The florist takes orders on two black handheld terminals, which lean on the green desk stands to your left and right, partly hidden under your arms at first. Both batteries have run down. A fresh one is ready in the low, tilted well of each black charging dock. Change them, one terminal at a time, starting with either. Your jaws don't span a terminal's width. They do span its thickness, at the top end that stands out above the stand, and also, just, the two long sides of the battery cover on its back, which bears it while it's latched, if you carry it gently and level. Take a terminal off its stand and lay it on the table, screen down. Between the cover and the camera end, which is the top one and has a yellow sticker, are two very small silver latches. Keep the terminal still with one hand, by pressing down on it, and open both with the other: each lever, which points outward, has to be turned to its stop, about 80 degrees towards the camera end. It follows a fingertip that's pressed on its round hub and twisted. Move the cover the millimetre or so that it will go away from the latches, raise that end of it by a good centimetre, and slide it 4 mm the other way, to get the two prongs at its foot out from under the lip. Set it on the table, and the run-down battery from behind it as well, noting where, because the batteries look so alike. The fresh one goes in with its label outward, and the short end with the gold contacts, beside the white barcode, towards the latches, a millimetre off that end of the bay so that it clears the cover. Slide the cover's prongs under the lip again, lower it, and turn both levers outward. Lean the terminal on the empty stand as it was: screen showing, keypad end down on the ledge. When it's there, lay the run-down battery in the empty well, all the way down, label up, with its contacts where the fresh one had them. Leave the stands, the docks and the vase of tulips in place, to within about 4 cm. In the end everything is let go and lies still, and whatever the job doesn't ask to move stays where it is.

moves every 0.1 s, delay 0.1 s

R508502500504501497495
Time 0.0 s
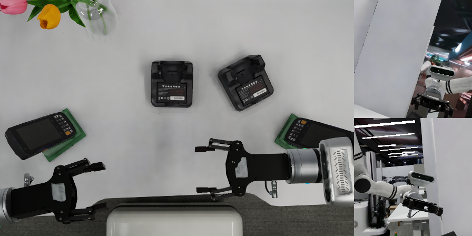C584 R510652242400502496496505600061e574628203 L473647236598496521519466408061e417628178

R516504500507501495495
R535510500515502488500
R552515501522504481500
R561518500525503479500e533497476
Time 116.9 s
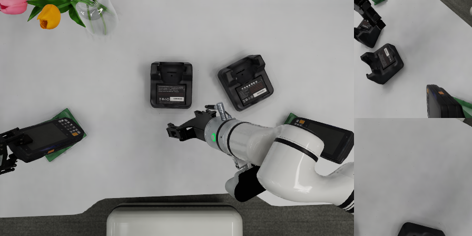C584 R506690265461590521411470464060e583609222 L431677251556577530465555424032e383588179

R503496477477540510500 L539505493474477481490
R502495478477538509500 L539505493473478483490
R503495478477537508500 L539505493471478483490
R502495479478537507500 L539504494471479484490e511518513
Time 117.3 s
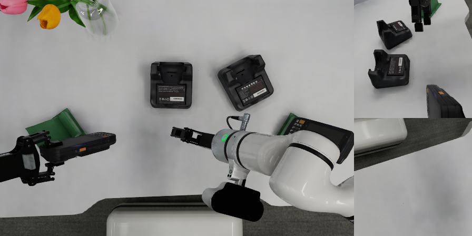C584 R508687256460591512419458541060e584616216 L448680249569569522515516403032e386594186

R502495479478537506500 L539505492469480485490e513519513
R501495479478537505500e491516484 L541505491469481485490
R502495480478537505500e489517484 L540505491468482486490
R500496479478535504500 L540504491467483487490
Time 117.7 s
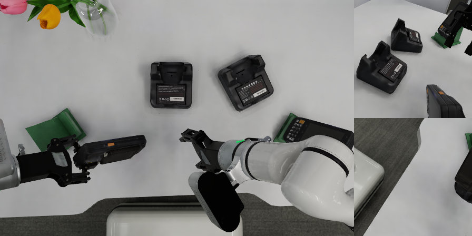C584 R509685249459591507455473585060e583620211 L461682247577562516541471414032e391600191

R501496480479533503500 L541503492466483487490
R500496485485523502500 L542503491465484488490
R500498490491515502500 L541503490464486489490
R499499495496507501500 L540502491466488490490
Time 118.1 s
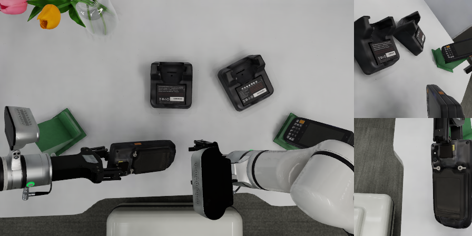C584 R510683243458591500495497600060e580624207 L476685244584553508550426455032e399606198

R500501498 L539502491467489490490
L530500491476492492490
Re505496503 L522499492484496495490
Re505496503 L510499496492499498490
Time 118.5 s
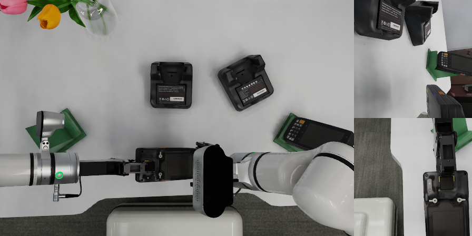C584 R510683242457590500499500600060e580624206 L488687242590544502544410497032e408613204

L505498498
L503498498
L503498498
L503498497
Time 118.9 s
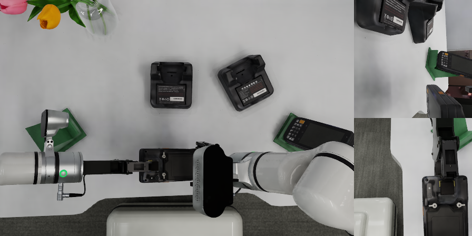C584 R510683242458591500499499600060e581624207 L490687242590543501543410500032e410613205

L502498498
hold
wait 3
R496505500
R493510500
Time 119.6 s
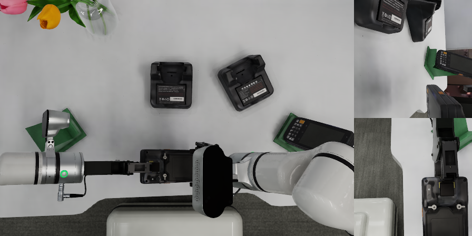C584 R510683242458591500499500600060e581624207 L490687242590543501543410500032e410613205

R492510499
R493509499500501501500
R496506499
R498503499e504497502
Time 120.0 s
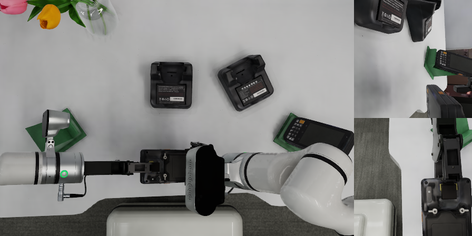C584 R508687242457590500500500600060e580624206 L490686242590543500543410500032e410613205

R498502500e504496504
R501500502
hold
hold
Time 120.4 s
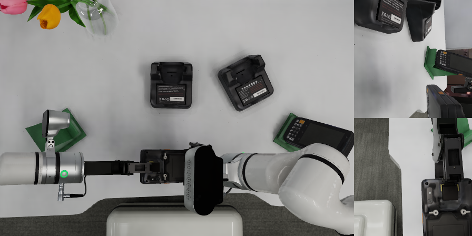C584 R507688242457590500500500600060e580624206 L490686242590543500543410500032e410613205

hold
R499501499
R499503499
R498504499
R497505499500500499500
R497505499
R497504500
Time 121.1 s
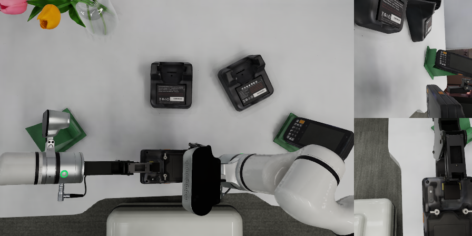C584 R507689242458591500500499600060e580624206 L490686242590543500543410500032e410613205

R497504500e504497503
R497503500e504496504
R500503502
R499504501
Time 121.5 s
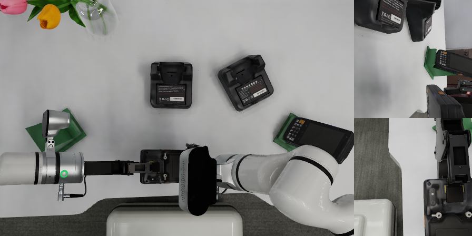C584 R506691242458591500500500600060e580623207 L490686242590543500543410500032e410613205

R499503500
R498502499
R498501499
hold
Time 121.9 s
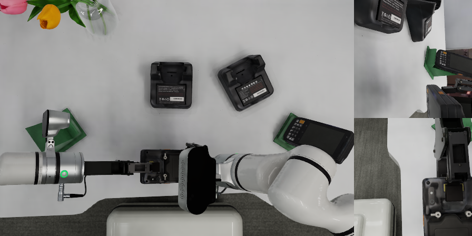C584 R506692242458591501500499600060e580623207 L490686242590543500543410500032e410613205

hold
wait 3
R500501500500500500460
R500501500500500500460
R500500500500500500460
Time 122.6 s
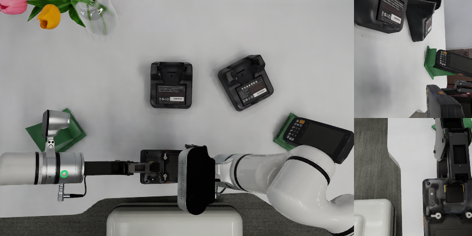C584 R505692242458591501500499600055e580624207 L490687242590543500543410500032e410613205

R500500500500500500460
R500500500500500500460
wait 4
L500500500500500500525
L500500500500500500525
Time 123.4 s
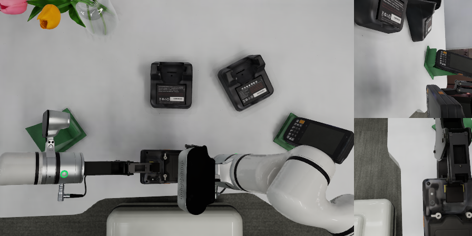C584 R505692242458591501500499600055e580624207 L490686242590543500543410500034e410613205

L500501500500500500520
L499503500
L499502500
L499502500
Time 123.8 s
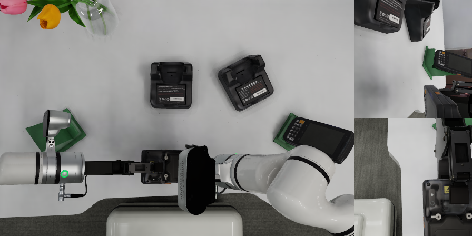C584 R505692242458591501500499600055e580624207 L490686242591542500542409500055e410613205

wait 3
L493497500
L487494500
L477491500502500500500
L472489501503501500500
R501501500502495499490 L478495500512506503460
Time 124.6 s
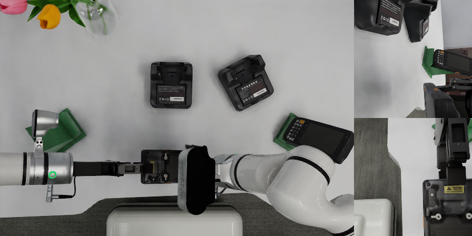C584 R505692242458591501500499600055e580623207 L483683241590543500543410497055e406611204

R501502500504491499490 L489501499522511505460
R503504500507483497490 L499509497528515506460
R504505500510476495490e505489514 L504515498532517508477
R504505501511474495490 L509516497534520508492
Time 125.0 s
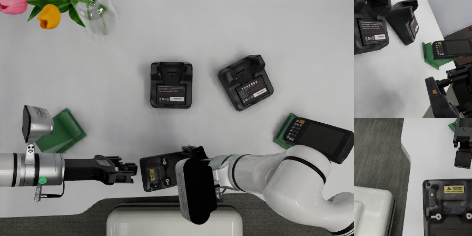C584 R505693241461592499474490596055e580622210 L483686240586552499545425452000e403608203

R505505503512472495490 L508518498535522508500
R506506502511472495490 L509518498534524508500
R505505501511472495490 L510517497533525508500
R505505502511471495490 L511515497530524508500e504505500
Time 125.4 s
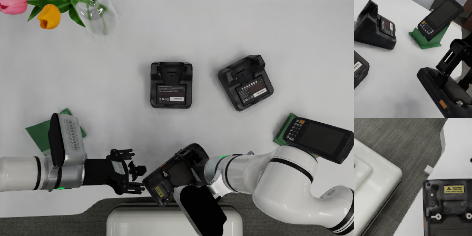C584 R507696240467594499436478573055e581617215 L487693239577563500526468409000e403608202

R504505502510471495490 L510514498527522507500e505505500
R505505502509472495490 L507511498520517505500
R505505502509471495490 L504508498512512504500
R505505502509471494490e492495508 L502503501506506502500
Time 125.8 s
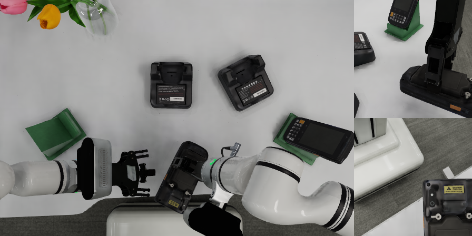C584 R508698240473596499409475533055e579614220 L490698238571571500502498400000e404609203

R504505502508471494490e492496508
R503506500507470495490
R503506500506470495490
R504505501506470495490
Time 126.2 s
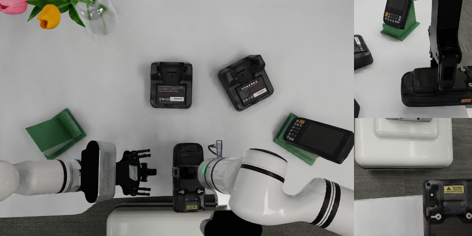C584 R510700240480598499403480486055e576611223 L490698239571571500501500400000e404609204

R504505502506470495490
R504505502505471496490
R505505502505470495490
R505505502505470495490
